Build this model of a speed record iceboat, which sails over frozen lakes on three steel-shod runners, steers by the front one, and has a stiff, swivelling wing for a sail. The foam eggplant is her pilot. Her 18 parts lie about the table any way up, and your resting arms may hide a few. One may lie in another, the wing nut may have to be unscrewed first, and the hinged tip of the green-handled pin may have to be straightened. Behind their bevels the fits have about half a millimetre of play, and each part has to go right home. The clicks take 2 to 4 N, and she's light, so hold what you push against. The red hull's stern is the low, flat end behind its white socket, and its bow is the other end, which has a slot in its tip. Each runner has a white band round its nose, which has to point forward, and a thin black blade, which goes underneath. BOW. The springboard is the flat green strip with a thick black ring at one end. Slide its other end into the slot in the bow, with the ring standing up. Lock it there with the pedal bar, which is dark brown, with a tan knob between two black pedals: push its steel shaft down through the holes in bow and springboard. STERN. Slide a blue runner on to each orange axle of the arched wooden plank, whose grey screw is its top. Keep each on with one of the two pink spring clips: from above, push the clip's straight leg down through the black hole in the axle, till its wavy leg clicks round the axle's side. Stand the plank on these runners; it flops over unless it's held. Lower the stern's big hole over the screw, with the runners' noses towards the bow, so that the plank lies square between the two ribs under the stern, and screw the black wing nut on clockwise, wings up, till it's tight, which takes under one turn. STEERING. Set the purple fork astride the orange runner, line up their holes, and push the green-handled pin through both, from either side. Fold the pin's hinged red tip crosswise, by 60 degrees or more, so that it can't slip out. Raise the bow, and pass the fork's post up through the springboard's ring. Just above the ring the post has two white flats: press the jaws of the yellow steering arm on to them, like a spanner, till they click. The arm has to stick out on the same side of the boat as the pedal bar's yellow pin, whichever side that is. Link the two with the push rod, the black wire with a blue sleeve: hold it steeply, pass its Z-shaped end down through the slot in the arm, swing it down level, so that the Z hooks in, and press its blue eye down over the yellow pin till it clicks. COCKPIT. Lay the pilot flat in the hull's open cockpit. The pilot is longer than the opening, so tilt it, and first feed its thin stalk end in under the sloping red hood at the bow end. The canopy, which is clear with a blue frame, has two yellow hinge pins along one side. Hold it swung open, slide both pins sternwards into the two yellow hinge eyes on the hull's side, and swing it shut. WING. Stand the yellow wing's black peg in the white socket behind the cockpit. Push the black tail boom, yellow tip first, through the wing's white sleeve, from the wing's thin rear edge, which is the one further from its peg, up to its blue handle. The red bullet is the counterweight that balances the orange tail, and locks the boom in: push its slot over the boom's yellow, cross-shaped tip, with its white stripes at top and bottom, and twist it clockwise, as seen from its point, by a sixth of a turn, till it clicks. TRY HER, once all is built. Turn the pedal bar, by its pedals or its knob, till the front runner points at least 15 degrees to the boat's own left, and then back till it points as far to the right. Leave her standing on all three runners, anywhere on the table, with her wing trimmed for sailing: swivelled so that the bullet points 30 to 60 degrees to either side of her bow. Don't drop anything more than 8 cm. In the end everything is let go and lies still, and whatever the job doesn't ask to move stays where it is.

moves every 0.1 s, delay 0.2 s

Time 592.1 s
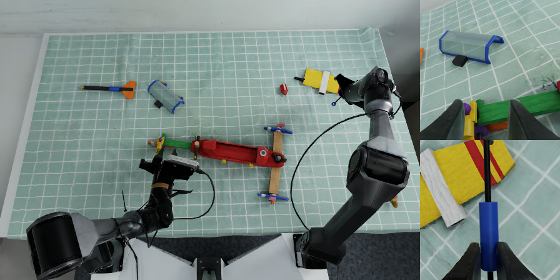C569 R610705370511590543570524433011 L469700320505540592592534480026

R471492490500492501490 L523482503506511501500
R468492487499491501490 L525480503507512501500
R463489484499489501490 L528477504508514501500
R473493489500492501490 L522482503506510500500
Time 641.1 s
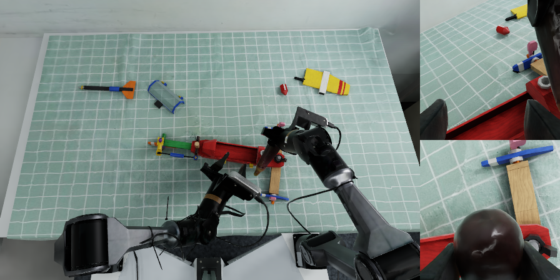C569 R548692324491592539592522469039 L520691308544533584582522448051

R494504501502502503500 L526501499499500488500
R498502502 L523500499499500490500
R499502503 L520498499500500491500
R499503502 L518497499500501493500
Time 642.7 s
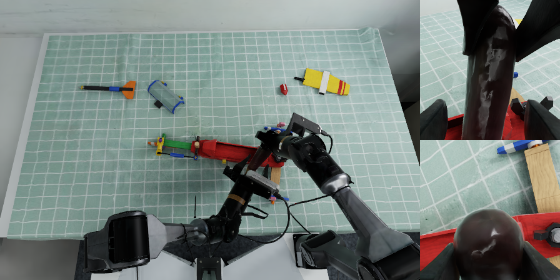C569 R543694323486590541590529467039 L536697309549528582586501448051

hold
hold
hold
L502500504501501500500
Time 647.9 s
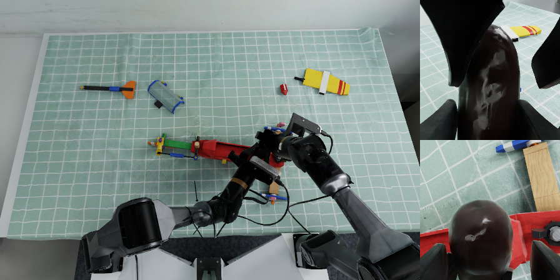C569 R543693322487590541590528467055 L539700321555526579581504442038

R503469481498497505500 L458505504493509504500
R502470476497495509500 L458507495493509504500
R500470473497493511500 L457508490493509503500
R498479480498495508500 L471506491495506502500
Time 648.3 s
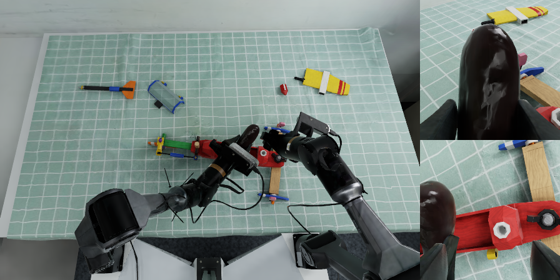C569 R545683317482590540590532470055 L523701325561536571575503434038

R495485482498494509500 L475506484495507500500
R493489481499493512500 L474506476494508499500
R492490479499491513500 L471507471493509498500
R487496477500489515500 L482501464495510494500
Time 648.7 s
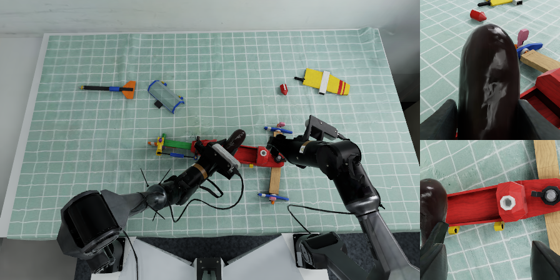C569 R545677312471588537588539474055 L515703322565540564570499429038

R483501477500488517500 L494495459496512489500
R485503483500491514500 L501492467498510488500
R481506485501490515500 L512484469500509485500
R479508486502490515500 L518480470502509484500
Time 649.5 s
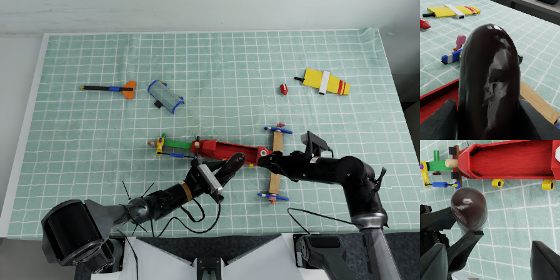C569 R535680301437573528574567492055 L516697302585524547552482416038

R486507495501496508500 L503498491500501495500
R488506496501497507500 L502499493500501496500
R491504498501498505500 L501501495
R492504499500499503500 L499502497
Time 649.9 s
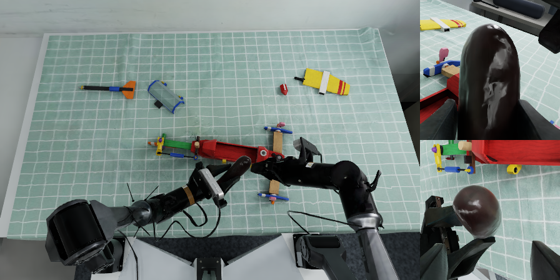C569 R531682299431567525569572496055 L518695299587519545548480415038

R492505500 L498503497
R491506500499499502500 L498503498
R491506501 L498503498
R492505501 L498503498
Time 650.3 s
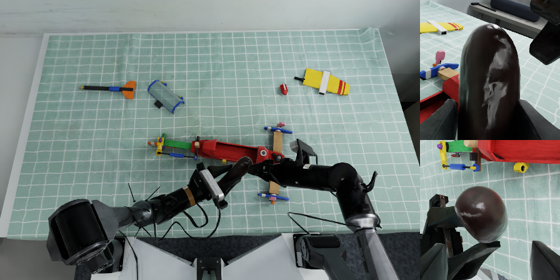C569 R529683298429566525568573498055 L519694299588518545548480414038

R495504500 L498503499
R497503500 L498503499
R497502499
R497502500
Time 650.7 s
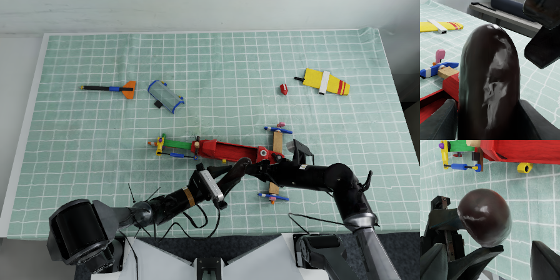C569 R528684299429565526568574499055 L518695299588518545548479415038

R497502500
R498502499
R498501499
hold
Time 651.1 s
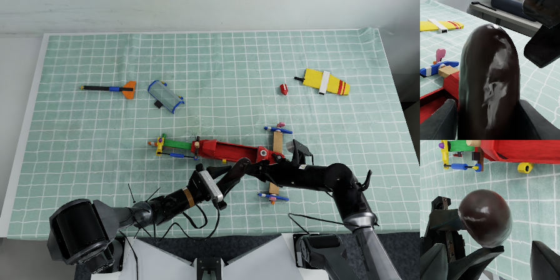C569 R527684299429565525567574499055 L518695299588518545548479415038

hold
hold
hold
R497503502
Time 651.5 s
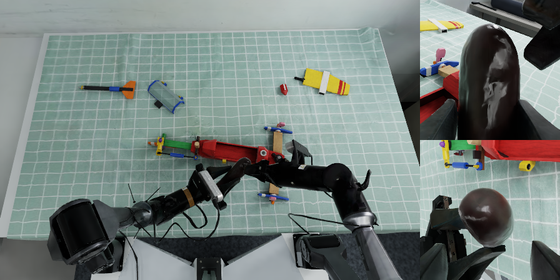C569 R527684298428565525567575498055 L518695299588518545548479415038

R494505504500500501500
R491508507
R490509508500500502500
R490508508
R494505505
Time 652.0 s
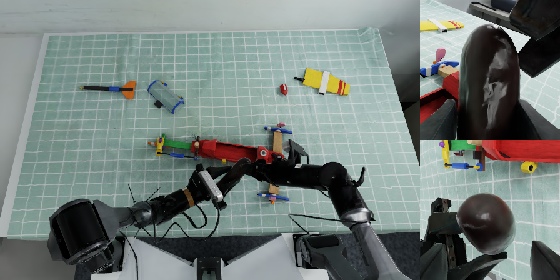C569 R525687300427564524566575498055 L518695299588518545548479415038

R495504504
R494504503
R494505503
R494505502
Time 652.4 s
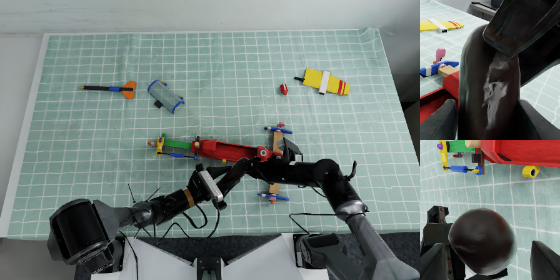C569 R522689302427564523565576497055 L518695299588518545548479415038

R495504502
R494504502
R496503502
R498501501
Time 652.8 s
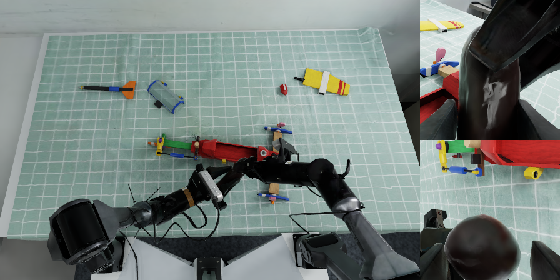C569 R520691302427564523565576497055 L518695299588518545548479415038

hold
hold
R500500500500500500495
R500500500500500500495
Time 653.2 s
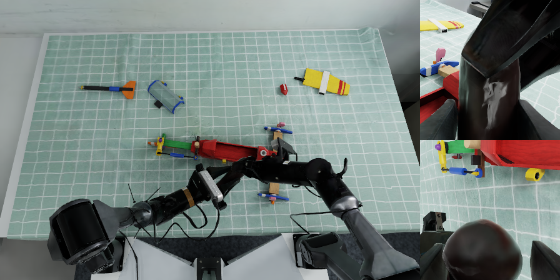C569 R519692302427564524565576497055 L518695299588518545548479415038

R500500500500500500494
R500500500500500500494
R500500500500500500494
R500500500500500500494
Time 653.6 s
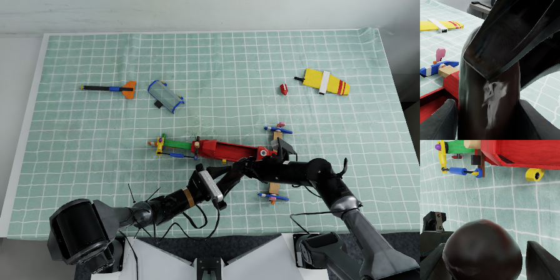C569 R519692302427564524565576497046 L518695299588518545548479415038

R500500500500500500494
R501500500500500500494
R501500500500500500494
R500500500500500500495
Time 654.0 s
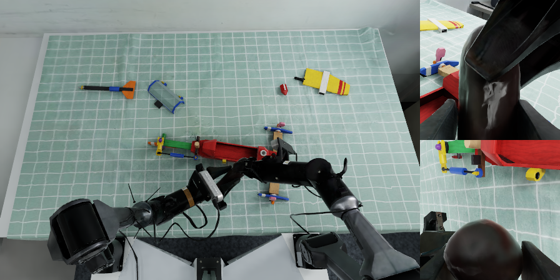C569 R519692302427564524565576497042 L518695299588518545548479415038

R500500499500500500507
hold
hold
hold
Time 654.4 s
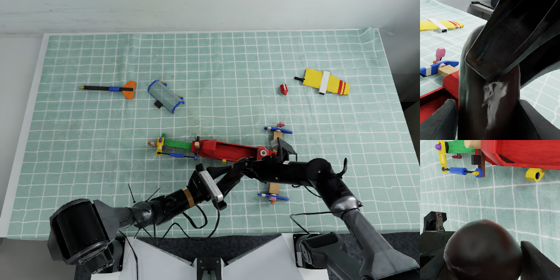C569 R519692302427564524565576497041 L518695299588518545548479415038

hold
L500499500500500500517
L500499500500500500517
L500499501500500500509
hold
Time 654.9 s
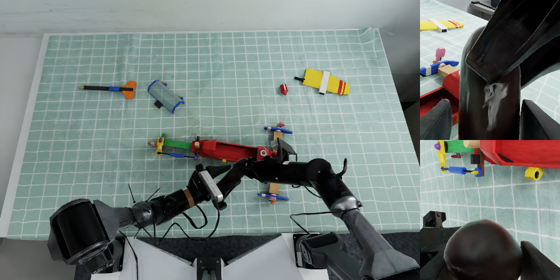C569 R519692302427564523565576496041 L518695299588518545548479415054

R500498501
R500498501
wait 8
R503504505498502500500 L496498497
R506508510494504499500 L491498495
R509512519488508499500 L478495492502500501500
R511515525483511500500 L467493489503500501500
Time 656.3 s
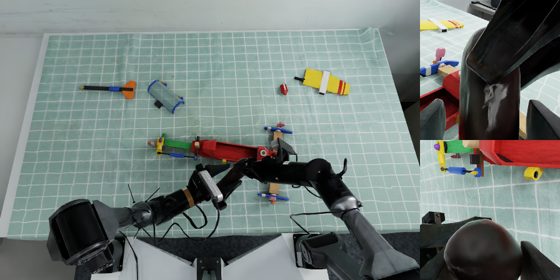C569 R520692303427564524565576494041 L518695298588518545548479415054

R507512526482512501500 L462486495510500502500
R503508525482512502500 L463481502515500503500
R500505517485508502500 L473484504515501503500
R496503519485509504500 L476483506517500504500
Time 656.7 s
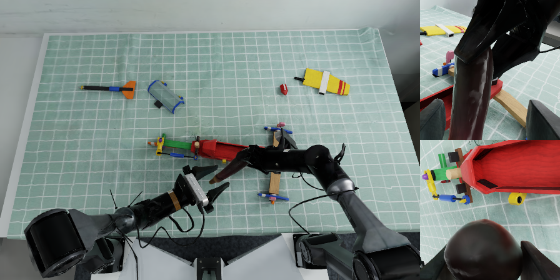C569 R522695313430568523562573473041 L506690297587515547549486414054

R493501523483510505500 L475482508520500505500
R487497528481512506500 L473479511523499506500
R483495530480513506500 L474480511524498507500
R478493528480512506500 L476481510524498508500
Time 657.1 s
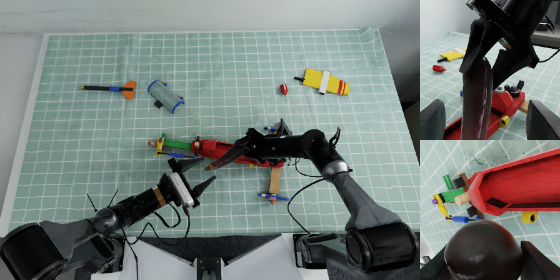C569 R520694322430568522554570454041 L497682302586508551550506414054

R474492526480512507500 L477482510523498508500
R481496515485507505500 L485489505515499506500
R479496513485507505500 L487491505515499507500
R474494514484507505500 L486489507516499508500
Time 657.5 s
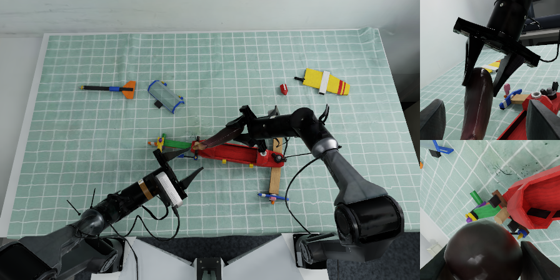C569 R513690333428566520541564435041 L490676306584503555551531420054

R477496512486506504500 L488491506514499507500
R474494510486507505500 L488489506515499507500
R470493510485507506500 L487488507516498508500
R474494509486506505500 L488489507515498507500
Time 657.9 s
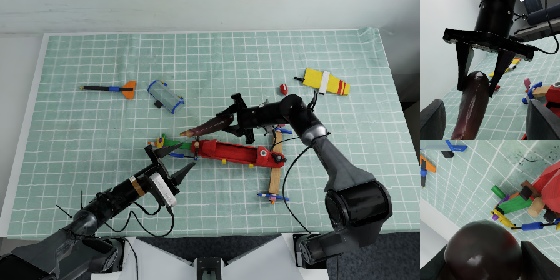C569 R505687338426565518531557424041 L485674308583503556549546426054

R470493507485506505500 L489490507514498508500
R466491506485506505500 L487490508515498509500
R469492505486506505500 L488490507514498508500
R467491501485505505500 L488492507513498509500
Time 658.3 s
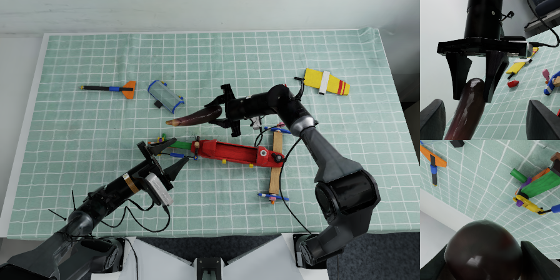C569 R495682342423562516520547414041 L480672311580502559546562436054

R465491499485504506500 L488492507514498510500
R466491499485504505500 L488492507513498510500
R464491495485504505500 L488494508513498511500
R462489492484504506500 L488494508512498511500
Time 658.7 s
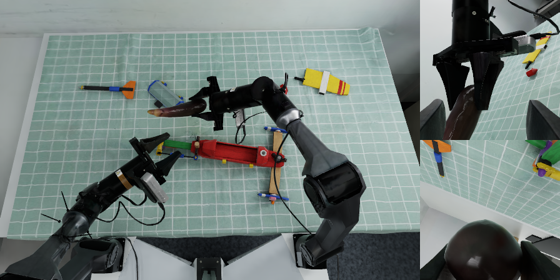C569 R483677344420558513511536408041 L475670314578503562540575447054

R463489491484504505500 L487495508512498511500
R465490489485503505500 L484495509513498514500
R468492487487502504500 L482496511514497516500
R480498490491500502500 L481496512515497518500
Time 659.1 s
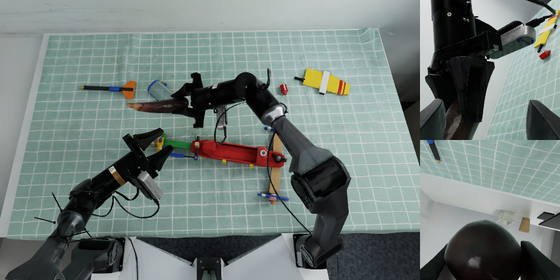C569 R471672342416554509504523403041 L470669317576505565530586458054

R490503494494500501500 L480497513515497519500
R497506497496499500500 L479499514515496520500
R500506499 L478500515514496520500
R500506499 L479501517513496521500
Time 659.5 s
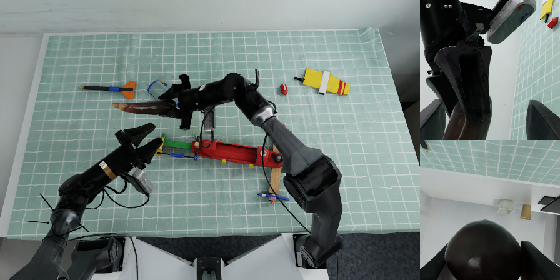C569 R466670339415553507503517402041 L463667321572510569512596474054

R500505499 L480501517512497520500
R500504499 L486502513508498515500
L490505514505498512500
L493506515504498510500
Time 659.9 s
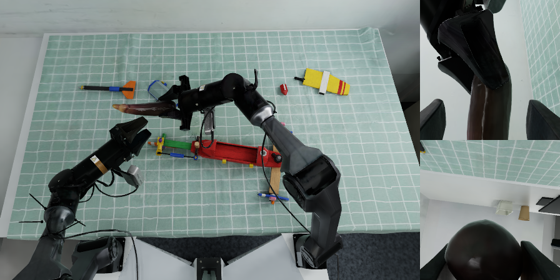C569 R465671339415553505504515401041 L457666326567514573491599489054

L494506516504498510500
L496505514504499508500
L500505512502500505500
L503505511
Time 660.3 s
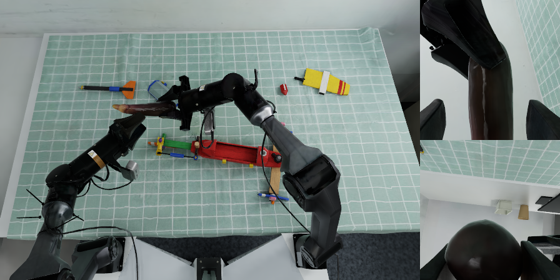C569 R465671339415553505504515401041 L455667329564517575482598494054

L505504510
L505504511500499501500
L503503509
L501503507
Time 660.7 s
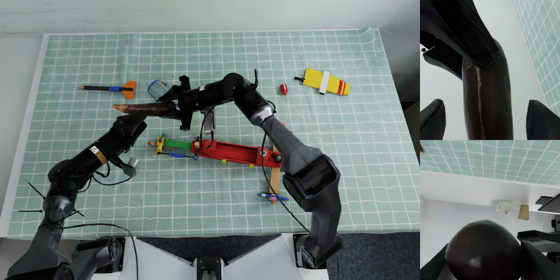C569 R465671339415553505504515401041 L457668332564518574477597496054

L500502505
L500502504
L500502504
L500502504
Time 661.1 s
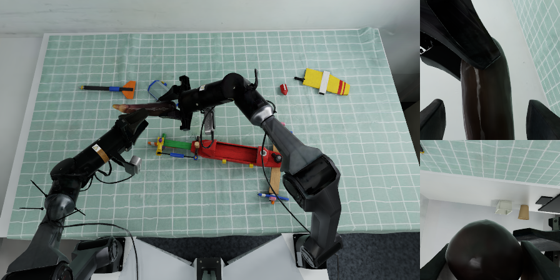C569 R465671339415553505504515401041 L457668332564519575476597496054

L499502503
L500501502
hold
hold
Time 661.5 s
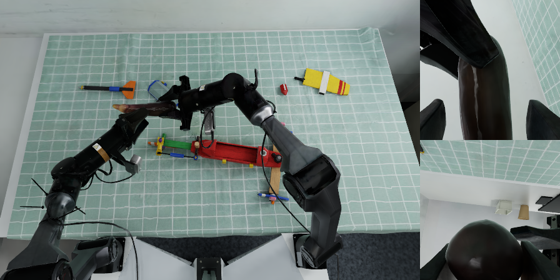C569 R465671339415553505504515401041 L457668333563519575477597495054

hold
hold
L503500504500499499500
L506500509
L505500508
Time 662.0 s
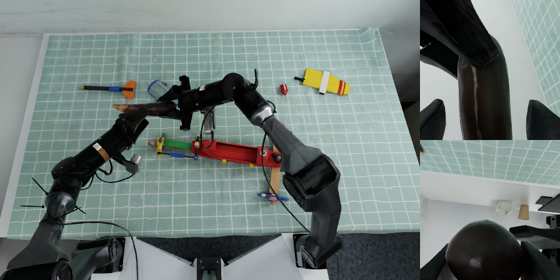C569 R465671339415553505504515401041 L457668334563519575477597495054

L505500508500498500500
L506501507
L506501508
L505501508
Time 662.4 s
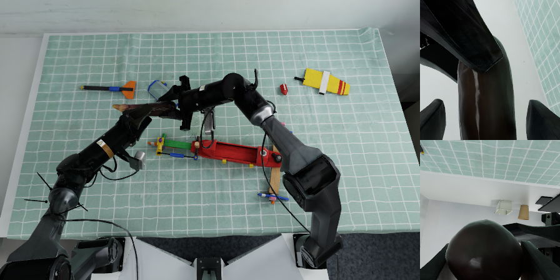C569 R465671339415553505504515401041 L459669336563518576478597495054

L504500506
L504500505
L504501505
L504501505
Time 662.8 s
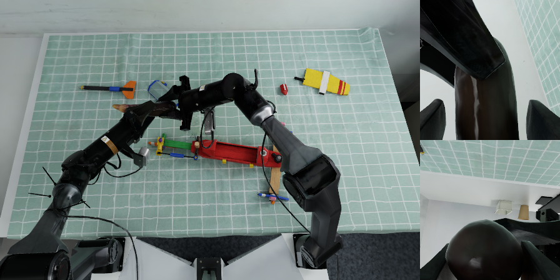C569 R465671339415553505504515401041 L461669339562519576478597495054

L502500503
hold
hold
hold
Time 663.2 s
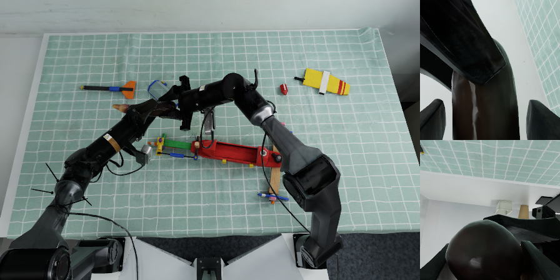C569 R465671339415553505504515401041 L462669340562519576478597494054

L501500500500500500495
L501500500500500500495
L500500500500500500494
L500500500500500500494
L500500500500500500494
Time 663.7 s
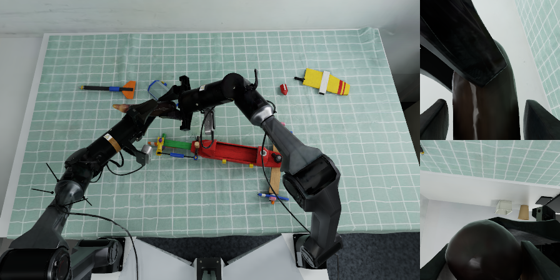C569 R465671339415553505504515401041 L462669340562519576478597494049

L500500500500500500494
L500500500500500500494
L500500500500500500494
L500500500500500500494
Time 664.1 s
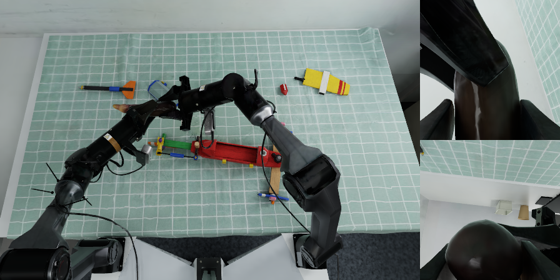C569 R465671339415553505504515401041 L462669340562519576478597495041

L500500500500500500495
L500500500500500500495
L500500500500500500507
hold
hold
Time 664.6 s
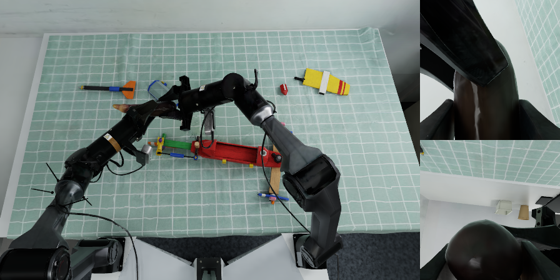C569 R465671339415553505504515401041 L462669340562519576478597495040

hold
R500499500500500500517
R500499501500500500517
R500499500500500500509
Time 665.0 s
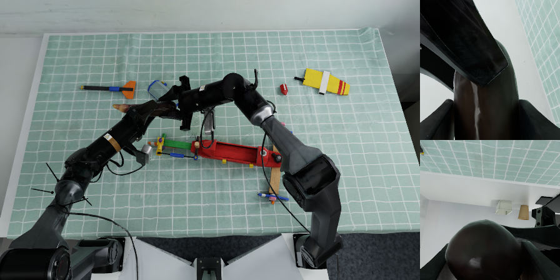C569 R465671339415553505504515401049 L462669340562519576478597495040

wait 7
R504497500
R508495500
R512492499
R514490498
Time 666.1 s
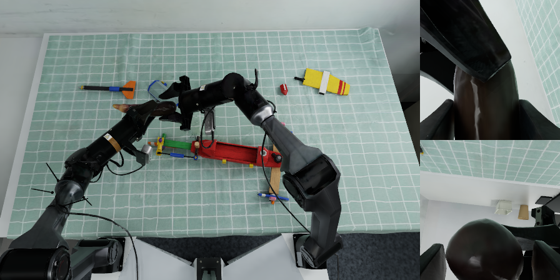C569 R466671339415553504504514401057 L462669340562519576478597495040

R513490497
R511493496
R510495496500499499500
R508496496
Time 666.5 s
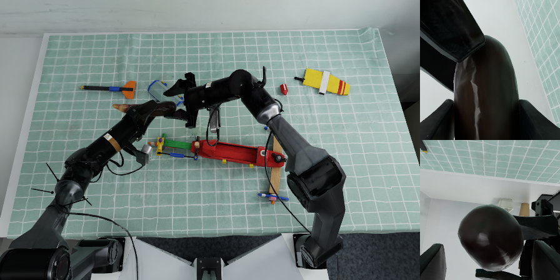C569 R470668340415552505503515401057 L462669340562519576478597495040

R507495496
R506493496501498499500
R505493496
R503494497
